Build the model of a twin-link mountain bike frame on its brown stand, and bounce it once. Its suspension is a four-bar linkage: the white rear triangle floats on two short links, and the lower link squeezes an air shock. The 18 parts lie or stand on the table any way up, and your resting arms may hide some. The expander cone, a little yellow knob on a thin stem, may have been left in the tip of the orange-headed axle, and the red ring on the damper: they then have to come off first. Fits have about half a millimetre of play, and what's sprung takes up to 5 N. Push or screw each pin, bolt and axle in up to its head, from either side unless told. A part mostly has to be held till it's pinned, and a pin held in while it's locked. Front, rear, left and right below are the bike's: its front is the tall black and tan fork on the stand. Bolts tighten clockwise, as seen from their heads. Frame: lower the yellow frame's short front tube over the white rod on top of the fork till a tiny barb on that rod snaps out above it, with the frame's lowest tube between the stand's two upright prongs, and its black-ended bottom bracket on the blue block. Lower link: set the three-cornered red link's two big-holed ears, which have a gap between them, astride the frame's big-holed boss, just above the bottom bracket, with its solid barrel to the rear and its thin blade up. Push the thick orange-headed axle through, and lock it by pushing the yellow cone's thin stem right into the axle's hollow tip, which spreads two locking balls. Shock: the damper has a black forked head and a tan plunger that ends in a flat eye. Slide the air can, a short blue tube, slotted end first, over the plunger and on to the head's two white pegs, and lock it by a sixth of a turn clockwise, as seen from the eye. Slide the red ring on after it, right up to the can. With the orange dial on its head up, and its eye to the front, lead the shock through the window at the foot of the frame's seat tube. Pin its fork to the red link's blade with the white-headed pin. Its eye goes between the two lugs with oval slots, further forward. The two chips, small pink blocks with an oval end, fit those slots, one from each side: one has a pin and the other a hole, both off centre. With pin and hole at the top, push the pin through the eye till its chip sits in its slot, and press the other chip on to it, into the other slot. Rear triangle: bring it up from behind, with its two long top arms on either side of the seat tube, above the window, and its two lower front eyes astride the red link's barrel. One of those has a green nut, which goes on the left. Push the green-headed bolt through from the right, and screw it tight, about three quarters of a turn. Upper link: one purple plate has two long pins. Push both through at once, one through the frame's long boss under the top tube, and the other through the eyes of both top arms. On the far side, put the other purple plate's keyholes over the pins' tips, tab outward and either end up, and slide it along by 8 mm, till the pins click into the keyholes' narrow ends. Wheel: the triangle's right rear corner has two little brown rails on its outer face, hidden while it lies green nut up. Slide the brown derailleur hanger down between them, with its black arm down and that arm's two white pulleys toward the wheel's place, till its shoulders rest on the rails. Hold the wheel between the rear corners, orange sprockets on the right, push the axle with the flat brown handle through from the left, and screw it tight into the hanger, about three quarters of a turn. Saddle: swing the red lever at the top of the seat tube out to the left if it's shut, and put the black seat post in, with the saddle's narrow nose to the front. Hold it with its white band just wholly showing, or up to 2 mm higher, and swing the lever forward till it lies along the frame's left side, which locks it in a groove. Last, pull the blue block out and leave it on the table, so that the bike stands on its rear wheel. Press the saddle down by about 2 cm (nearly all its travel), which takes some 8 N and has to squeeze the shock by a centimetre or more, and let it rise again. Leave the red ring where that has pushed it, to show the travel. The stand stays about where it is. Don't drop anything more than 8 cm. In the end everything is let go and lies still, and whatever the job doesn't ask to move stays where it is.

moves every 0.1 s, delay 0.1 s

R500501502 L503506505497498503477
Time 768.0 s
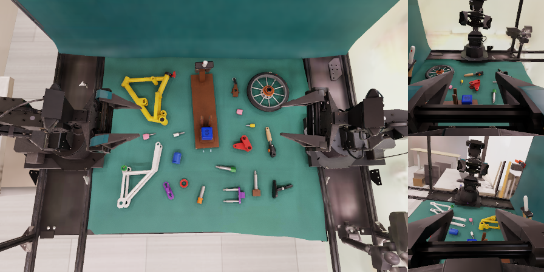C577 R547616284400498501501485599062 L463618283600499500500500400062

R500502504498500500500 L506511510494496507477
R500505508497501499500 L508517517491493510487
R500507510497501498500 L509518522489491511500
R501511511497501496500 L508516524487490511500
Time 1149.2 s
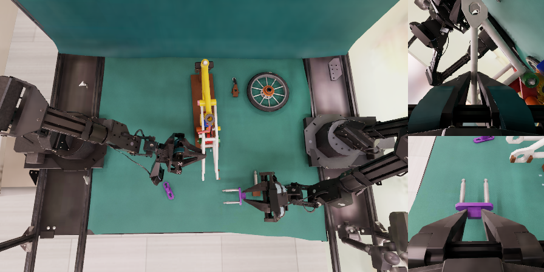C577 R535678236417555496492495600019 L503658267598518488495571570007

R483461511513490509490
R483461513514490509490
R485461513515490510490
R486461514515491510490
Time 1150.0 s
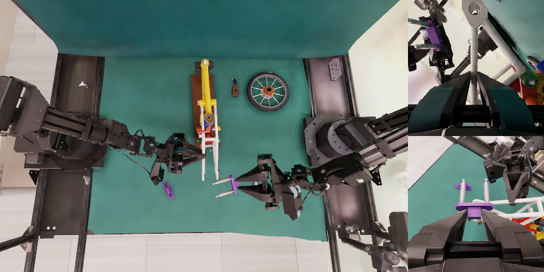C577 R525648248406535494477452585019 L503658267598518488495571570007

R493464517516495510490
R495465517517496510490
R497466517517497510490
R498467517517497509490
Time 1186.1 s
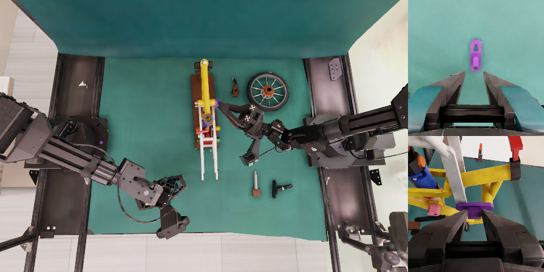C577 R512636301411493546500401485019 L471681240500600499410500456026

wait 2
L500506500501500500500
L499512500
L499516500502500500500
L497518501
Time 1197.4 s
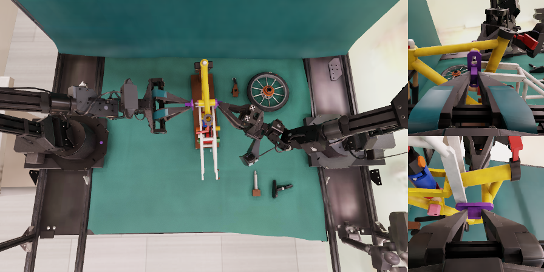C577 R512636301411493546500401485019 L492635300600501507506514401008

hold
hold
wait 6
L501500500501501500493
L503500500
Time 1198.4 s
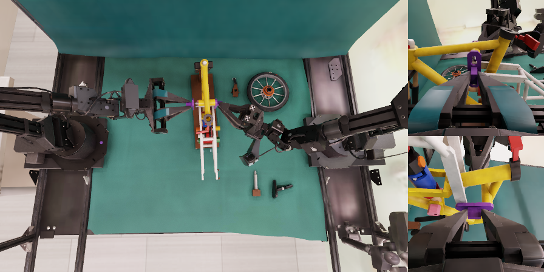C577 R512636301411493546500401485019 L493635300600501507506514401008

L504500501
L504500501
L503500501
L503500501
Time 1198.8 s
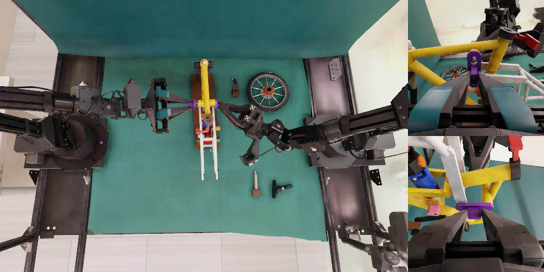C577 R512636301411493546500401485019 L494636300600501506506515401008

L503499501
L504500500
L503501500
L503501500
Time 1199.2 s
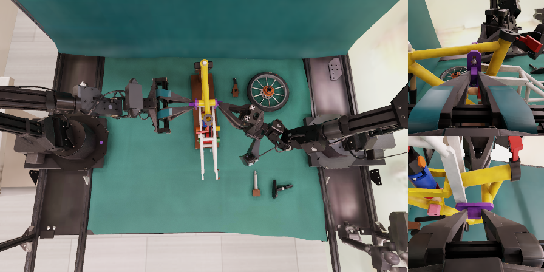C577 R512636301411493546500401485019 L495635301600501506506515401008

L503501500
L502500500
L502499500
L502499500
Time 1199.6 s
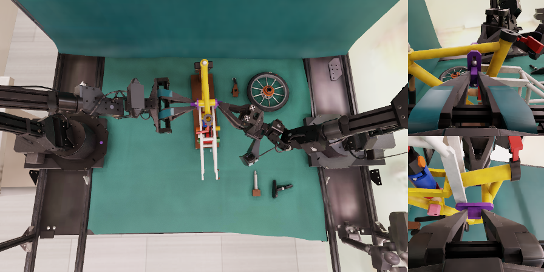C577 R512636301411493546500401485019 L496635301600501506506514401008

L502500500
L500500500
hold
L499500500
hold
L498501500
L496502500
L496504500
L497504500
L497506501
L497507501
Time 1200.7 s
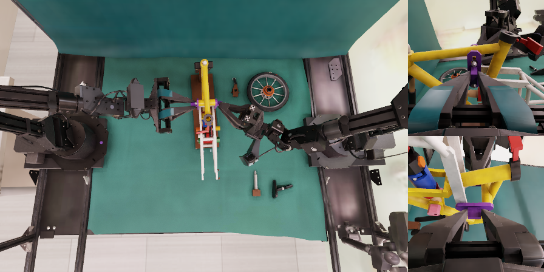C577 R512636301411493546500401485019 L496635300600500506506515401008

L497508501
L497509502
L497510502
L497509502
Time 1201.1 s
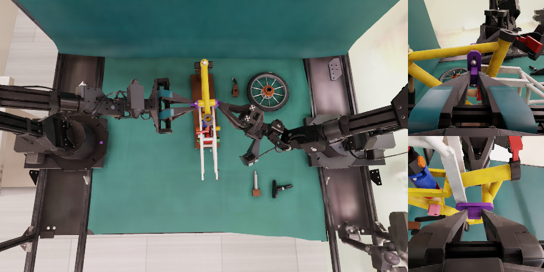C577 R512636301411493546500401485019 L496636300600499505505515401008

L497511502
L497512503
L497513503
L497513502499499503493
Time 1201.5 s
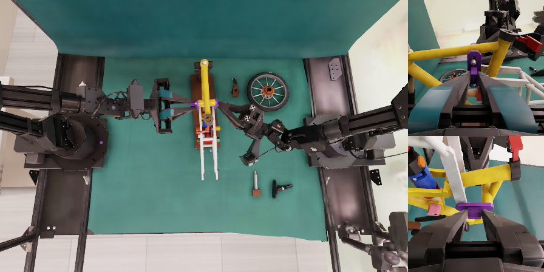C577 R512636301411493546500401485019 L496636300600498505505515401008

R498501499 L497514502499499503493
R498501499 L497515502500499503493
L497516503500499504493
L497516503500499504493
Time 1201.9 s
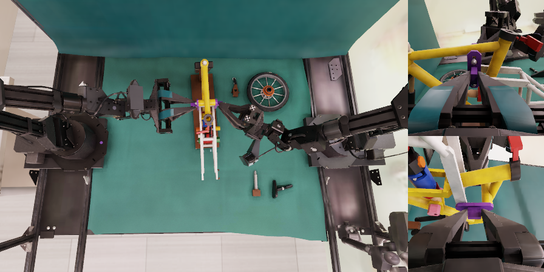C577 R512636301411493546500401485019 L496636301600497506506515401008

L496515502499500504493
L496513501500500503493
L496513501500500503493
L496513501499500503493
